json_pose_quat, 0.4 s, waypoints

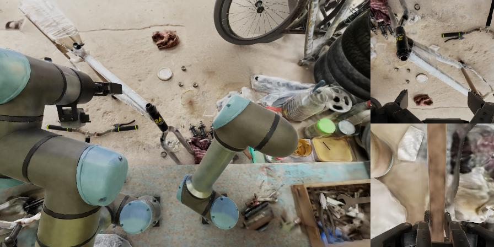R 471 -322 55, 0 0 -100, -54 84 0, 23. L 370 225 692, 49 -3 -87, 1 100 -3, 88. Camera 77 1 1135, 38 -4 -93, -4 -100 3
{"right": {"position": [0.471, -0.322, 0.055], "rotation": [0.002, 0.281, -0.960, 0.000], "gripper": 0.023}, "left": {"position": [0.370, 0.225, 0.692], "rotation": [0.254, 0.001, 0.967, -0.015], "gripper": 0.088}}

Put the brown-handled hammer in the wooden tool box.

{"right": {"position": [0.471, -0.322, 0.080], "rotation": [0.002, 0.280, -0.960, 0.000], "gripper": 0.000}}
